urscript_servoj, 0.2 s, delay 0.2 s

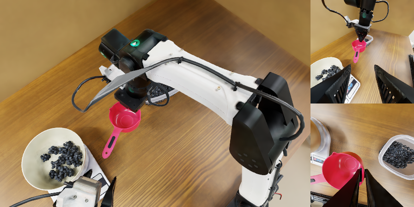R joints 6 111 96 -67 -5 -5, 396 -192 144, 13 11 -99, 21 -97 -8, 4. L joints -31 69 37 7 26 12, 277 -6 214, 47 -79 -39, -86 -51 -1, 51. Camera 145 -44 745, 32 -29 -90, -68 -74 0
servoj([0.1081, 1.9294, 1.6691, -1.1715, -0.0897, -0.0870]) # right
rq_move(243) # right
servoj([-0.5439, 1.2108, 0.6371, 0.1226, 0.4474, 0.2077]) # left
rq_move(113) # left

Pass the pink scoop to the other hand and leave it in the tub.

servoj([-0.1458, 1.9688, 1.7396, -1.1920, -0.0518, 0.0945]) # right
rq_move(255) # right
servoj([-0.5612, 1.0844, 0.5598, 0.0511, 0.4275, 0.1954]) # left
rq_move(111) # left
